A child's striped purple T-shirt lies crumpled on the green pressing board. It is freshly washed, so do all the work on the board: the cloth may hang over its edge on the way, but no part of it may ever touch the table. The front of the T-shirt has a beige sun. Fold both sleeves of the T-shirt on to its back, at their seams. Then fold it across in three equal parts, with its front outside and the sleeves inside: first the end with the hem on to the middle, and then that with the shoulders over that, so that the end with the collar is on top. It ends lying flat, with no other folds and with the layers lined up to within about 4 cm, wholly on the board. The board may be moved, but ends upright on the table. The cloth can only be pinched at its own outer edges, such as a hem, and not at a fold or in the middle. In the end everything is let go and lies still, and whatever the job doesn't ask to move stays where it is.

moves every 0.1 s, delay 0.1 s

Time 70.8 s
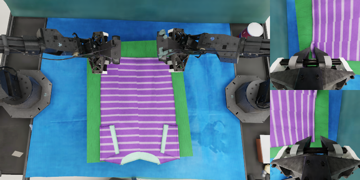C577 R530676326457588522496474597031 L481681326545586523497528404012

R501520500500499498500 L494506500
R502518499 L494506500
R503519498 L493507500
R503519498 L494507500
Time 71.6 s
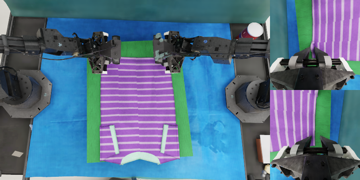C577 R528681327456587522495473596024 L481681326545586523497528404012

R506511498499500497483 L494507500
R506512498498500497489 L494506500
R506511498498500497489 L494507500
R505508498499500498489 L494506499
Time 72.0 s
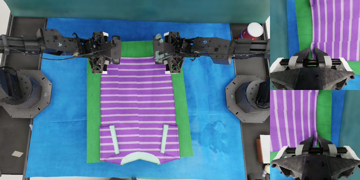C577 R528682326456587521495474596012 L481681326545586523497528404012

R504507499 L494506499
R504507499 L494507499
R503505499 L494507500
R504506500 L493507500
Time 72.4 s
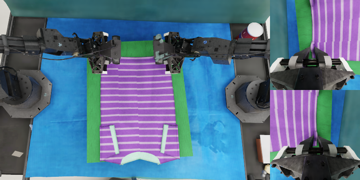C577 R528682326456587521495473596012 L481681326545586523497528404012

R504506499 L494506500
R504506500 L493507500
R504506499 L494507500
R504506499 L493507500
R504506499 L494507500
R504506499 L493507500
R504506500 L494506500
R504506500 L493507500
R504506499 L494507500
R504497497498501498490 L493498497499500503490
R505489495497501498490 L494489495498499504490
R504470489496501498490 L495469489497499505490
R500451485496500499490 L500449485496499503490
R496437476496499502490 L505437475496500501490
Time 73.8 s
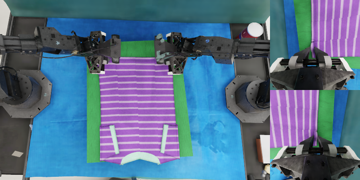C577 R531679324461590518495478597012 L478677324538590521497524403012

R496435469496500503490 L506438468495500501490
R497440460495500503490 L506443458495499500490
R497444454495500503490 L506447452495498500490
R497455454498500503490 L505458453499498499490
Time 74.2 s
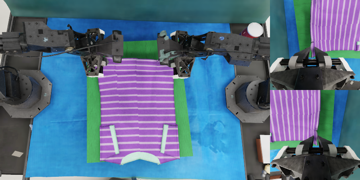C577 R531661312462591513495484599012 L478659312534593516499517401012

R498465457501499503490 L504468457
R498471461503499503490 L504474460503499498490
R498477462507499504490 L504480460507499498490
R498482461511499504490 L505485459511500498490
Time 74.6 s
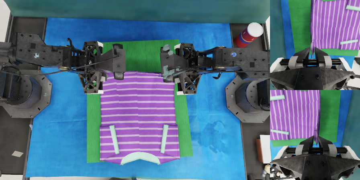C577 R531653297462592513495484599012 L479651297532593517502518402012

R498485470510499504490 L504490469510501499490
R499492471514498503490 L504497471514501499490
R499498472518500504490 L504501472519499499490
R499505466521499503490 L505505465522501500490
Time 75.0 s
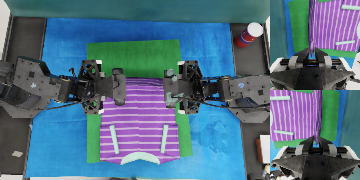C577 R532651286460588526497470595012 L479651285532590531503531405012

R500509465523498502490 L505506464523502499490
R500512471524498502490 L505509470523501499490
R500514476524499502490 L504511474523501499490
R500518479524499502490 L505513476523501499490
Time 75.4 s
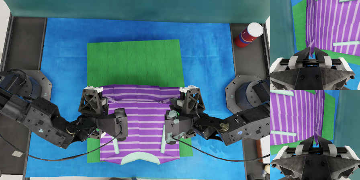C577 R532656274459577548496446584012 L480656273531579553502555417012

R500519480524499502490 L504515477523501499490
R500520483520499502490 L504516481519501498490
R499518487516500502490 L503514484515501498490
R499515492512500502490 L504511489511500498490
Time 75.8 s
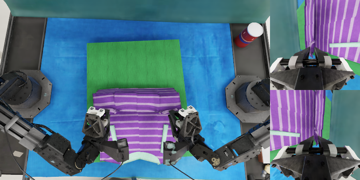C577 R532664266458563565496427568012 L480665266530564571500574433012

R499511494509500502490 L503507491509500497490
R498507494507500502490 L503504492507500497490
R499505495506500502490 L503501493505500497490
R498503496505500503490 L503500494504500497490
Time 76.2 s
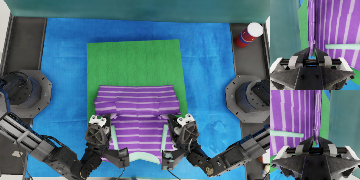C577 R533670264458556572495420559012 L480670264530556577499581441012

R498502496504500503490 L502500495503500497490
R498501496504500503490 L502500494503501497490
R498501496504500502490 L502499494503501497490
R497500496503500502490 L502498495503500497490
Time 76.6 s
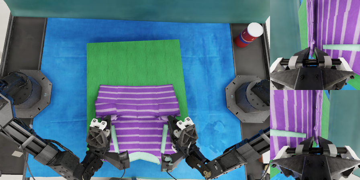C577 R533673263457552574495417555012 L480673262530553579499583445012

R497496497501501503490 L502495497502500497490
R496494498500501503490 L503493497501500497490
R496492497500500503490 L503492497500500497490
R496492497500500503490 L502492497500500497490
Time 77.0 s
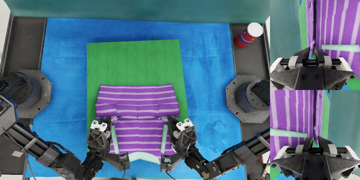C577 R533674263458550575495416554012 L480674262530551580499584446012

R496492497500500503490 L502492498500500497490
R496492497500500503490 L502492498500500497490
R497495498 L501493498
R498496499 L501494498
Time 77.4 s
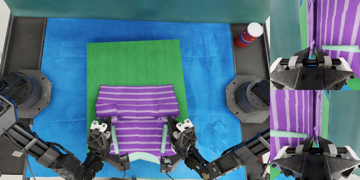C577 R533673263457550576496415553012 L481674262530551581500585447012

R499498500 L501496499
R499497500 L500497500
L500497500
L500498500
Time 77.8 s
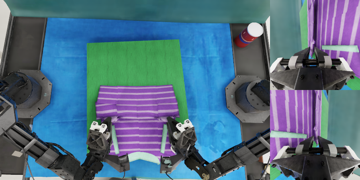C577 R532673262457549576497415553012 L481673261531550581501585447012

hold
hold
hold
hold
R500500500500500501517 L500500500500500500517
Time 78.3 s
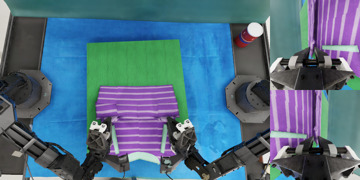C577 R532673262457549576497415553012 L481673261531551580501584446012

R500499500499500501517 L500500500500500500517
R501500500500500500513 L500500500500500500513
hold
hold
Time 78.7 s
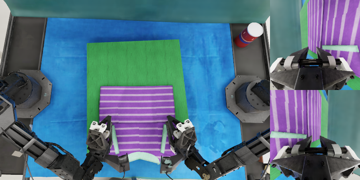C577 R532672262456549575498416554027 L481673261531551580501584446027

hold
hold
R504494494498500499500 L498493494498501500500
R507488489496499499500 L496487488496501500500
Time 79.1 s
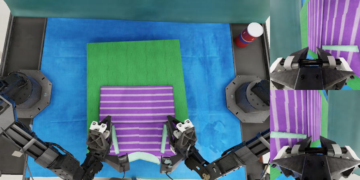C577 R532672262457549575498416554027 L481672261531551580501584446027

R510479479491498499500 L493479477491502500500
R512475473487497498500 L491476471487503501500
R507482473482497498500 L495483472483504501500
R503492477480497497500 L498493476480504501500
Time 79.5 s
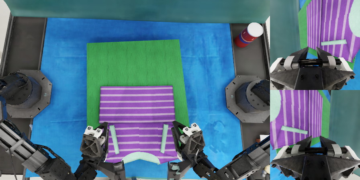C577 R536666256456558568495422563027 L478666254533560573500578437027

R498500480479496497500 L502501479479504500500
R496503482479497497500 L504505481479504500500
R495504483479497496500 L505506483479504501500
R494504483478497496500 L504508486479504502500
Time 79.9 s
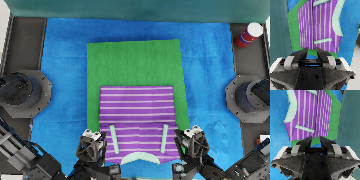C577 R537666249456573553490438577027 L478665246536574557497562421027

R493503483478497497500 L503509486480504502500
R493503483478497498500 L504508485480504501500
R495503483478496497500 L503509485480504501500
R496504483479496497500 L504508485479504501500
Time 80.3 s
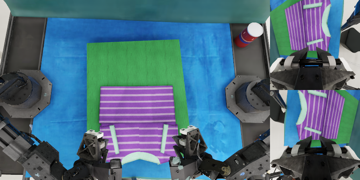C577 R535667242458587527484463592027 L479666239538587531492536407027

R497507484479497496500 L504509485479504501500
R497508484479497496500 L504509484479504501500
R496506485479497497500 L503508484479504501500
R497506486480497497500 L503508486481504501500
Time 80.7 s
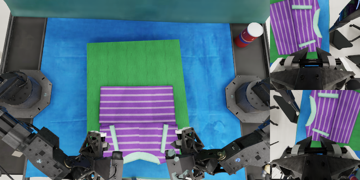C577 R534669235461592502479488597027 L480668233538592506488511401027

R498505490485498497500 L503507490486503501500
R498504492488499498500 L503506493489502500500
R498504492489499498500 L502506493490502500500
R498504492489499498500 L502506493489502500500
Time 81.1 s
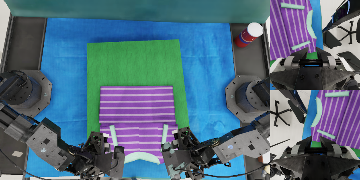C577 R534670231464592485476507597027 L481669228538592488484494401027

R497504493490499499500 L503506494490502501500
R497504495490499499500 L503505495491502501500
R497504495491499499500 L503504495491502500500
R497503497494500499500 L503504497494501500500
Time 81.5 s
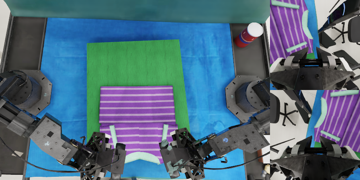C577 R534670228466590473474518595027 L481669226537590477482483403027

R497503500497501499500 L503503500497500500500
R498504501 L502504501
R498504501 L502504502
R498504501 L502504502
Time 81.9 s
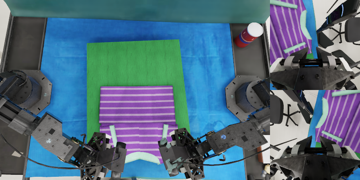C577 R534670228466589470474522594027 L481670225537589473482479404027

R498504502 L502504502
R498504501 L501505503
R499505502 L501504501
R499504501 L500503501
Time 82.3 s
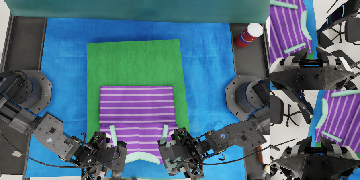C577 R533670228466589470474522594027 L482670225537589473481479404027

R500503500 L500502500
L500502500
L500502500
hold
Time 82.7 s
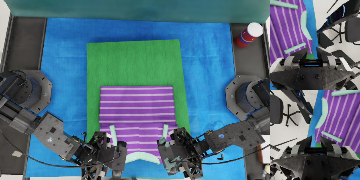C577 R533671228466589470474522594027 L482670225537589473481479404027

hold
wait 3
R499503498 L501504499
R498507496500499500500 L503508499500501500500
R496515492 L505515498499502500500
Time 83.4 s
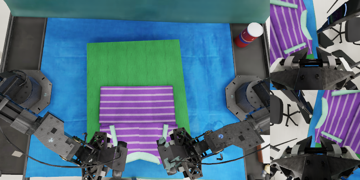C577 R533672228466589470474522594027 L482671225537589473481479404027

R496518490500498500500 L506518498499502500500
R497514491 L505515500
R499512492 L504512499
R499511492 L503512498
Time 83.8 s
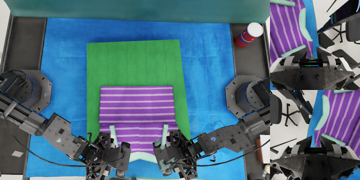C577 R531677226467589470474522594027 L484676225536589472479479405027

R499511494 L503512499
R500510495 L502510499
R501508496 L502508499
R502509495 L502508499
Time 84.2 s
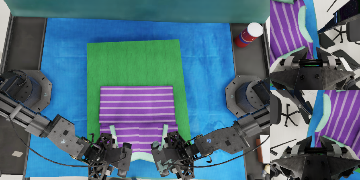C577 R530681225466589470474522594027 L485680224536589472479478405027

R502508495 L501508499
R502510495 L501509500
R502509497 L499510500
R505510498501498499472 L498509500501501501473
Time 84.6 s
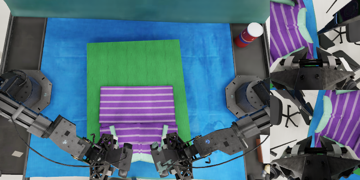C577 R529682224465588469474523594027 L486681223538588471479478405027

R505510500501499498472 L498509502501501502473
R505508500501499498486 L496509503502500503486
R505507500501499498489 L497507502501500502489
R505507501502499498489 L497507503502500502489
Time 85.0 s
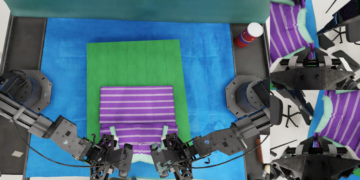C577 R529682223465588468473523594011 L486682223538588470478477405012

R505506501501499498489 L497507503502500502489
R504505502 L497507503
R503505502 L497506503
R502505502 L497506502
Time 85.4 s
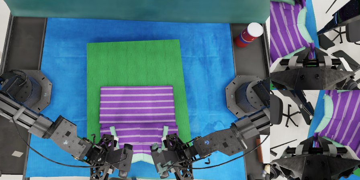C577 R529683223465588468473523593011 L486682223538588470478478405012

R502503502 L497506503
R501503503 L497507503
R501503503 L497506502
R500502503 L497506502
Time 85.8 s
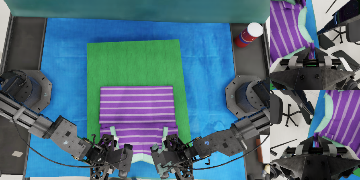C577 R530683222466588468472523593011 L486682223538588470478478405012

R501502503 L497507503
R501502503 L497507502
R501502502 L497507503
R500502503 L497506503
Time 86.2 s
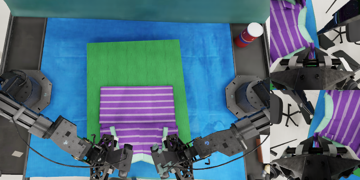C577 R530683222466588468472523593011 L486682223538588470477478405012

R500502503 L498506503
R500502503 L497506502
R500502503 L497507503
R500502503 L498506503
R500502503 L498506503
R500502504 L497507503
R500502503 L497506503
R500493505501501502490 L497496505501499500490
R499483507501502504490 L497488508501498498490
R498463512500503508490 L498466512501497493490
R496445514499504512490 L499447514501496488490
R494434521499506514490 L501435522501494486490
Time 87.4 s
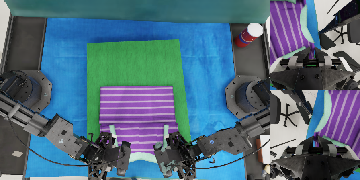C577 R531679226463588471473520594011 L485677226541587474480481404012

R494432528500507515490 L499436528502494486490
R494439538501509513490 L498443538503492488490
R494444546501510512490 L498449546503490489490
R494456545498510509490 L498461548501490492490
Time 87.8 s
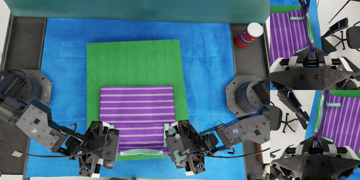C577 R530661237449583477479514597011 L485658236555581480486486402012

R495465541496509507490 L499471544498491494490
R496472537495508505490 L498478541497491496490
R496478538491507504490 L498484540492493497490
R496483538487506503490 L497489540488494497490
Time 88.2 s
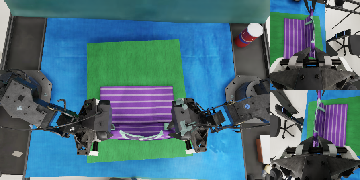C577 R528652252443580481488515598011 L485650252561578486496485401012

R496486528488505503490 L499493531489495497490
R496490526484505502490 L499496528485495498490
R497493524480503502490 L499500527481497498490
R495496532477505501490 L500503534477495498490
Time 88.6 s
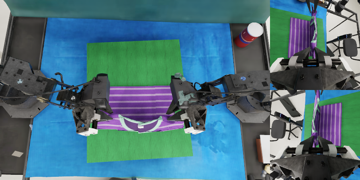C577 R528652263443577472492529595011 L484649264562575478499472404012

R495498533475505500490 L500504535475494498490
R495505527475504500490 L500507529474495498490
R495509523475503500490 L500512524474496499490
R495513520475503500490 L500517521474497499490
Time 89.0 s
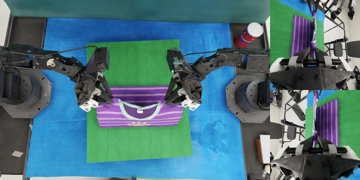C577 R528654275442567455495553585011 L484652276564566461501449414012

R495515520475502500490 L500520520475497500490
R495516517479502500490 L500521517478497499490
R495515513483501501490 L500521512483498499490
R495512508487501501490 L501517508486499499490
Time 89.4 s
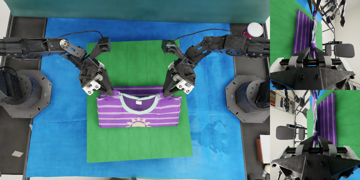C577 R527662283442555440498573568011 L483660284565555448503429430012

R496509506490500501490 L501513506489500499490
R496505505492500502490 L500511505491500500490
R497503504494501502490 L500508504493499499490
R496501503495501502490 L500507503495500499490
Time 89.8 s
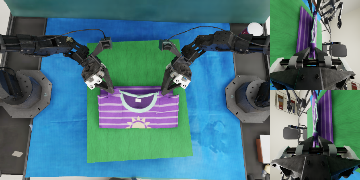C577 R527668285442548434499580560011 L483666286565549442504421438012

R496501503496500502490 L500506502495500499490
R496500502496500502490 L500506502495500499490
R496501503496500502490 L500506502496500499490
R496499503497500503490 L500505501496500499490
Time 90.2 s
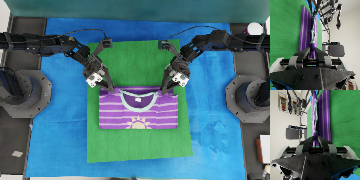C577 R527671286442545432499583556011 L483669288565546440503419442012

R496497502498501503490 L500502501
R495494501499501503490
R496493500 L501498500
R496494500 L501498499
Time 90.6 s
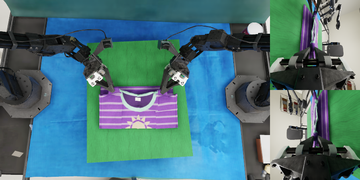C577 R527672287442544431499584554011 L483670288565544439503417444012

R496494500 L500498499
R496493500
R497494500
R498495501
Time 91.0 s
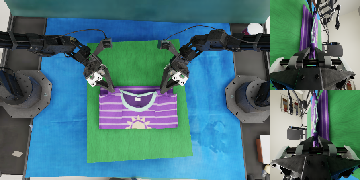C577 R526671287441543431499584554011 L483670288566543438503417444012

R499496500
R498496501
R498496501
R498497501
R499497501
R499498500
hold
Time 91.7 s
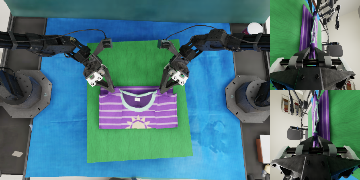C577 R526671287441542431498584554011 L483670288566543438503417444012

hold
hold
R500500500500500500517 L500500501500500501517
R500500500500500500517 L500499500500500500517
R500500500500500500513 L501499501500500500514
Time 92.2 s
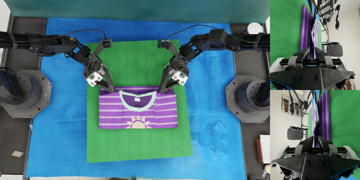C577 R526670287441542431498584554019 L483670288566543438503417444020

hold
hold
hold
hold
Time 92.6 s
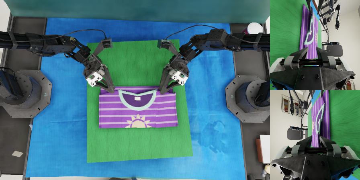C577 R526670287441542431498584554026 L483670288566543438503417444028

R505493505502500500500 L495493505502500500500
R509487511503500500500 L490487510504500500500
R518479518508500499507 L482476514509501500506
R524475522512501499507 L476471516513501500506
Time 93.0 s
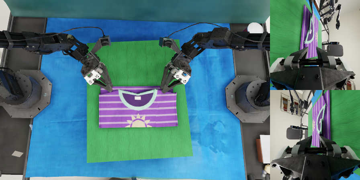C577 R528667288441544432497582557028 L481668290565546439504418442029

R525478515517501499500 L475474508518502500500
R524484507520501499500 L477480500521503501500
R525491500521501497500 L478485493523504501500
R526496496521501496500 L478489490523504501500
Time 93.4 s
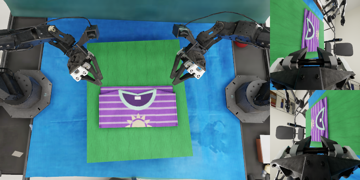C577 R536658294440557444497568573033 L473659293564558449504432427033

R525497495521501497500 L478491489523504502500
R525497495521500497500 L478491489523503502500
R524497497521501497500 L478492489523504502500
R524498497521501496500 L479491490523504502500
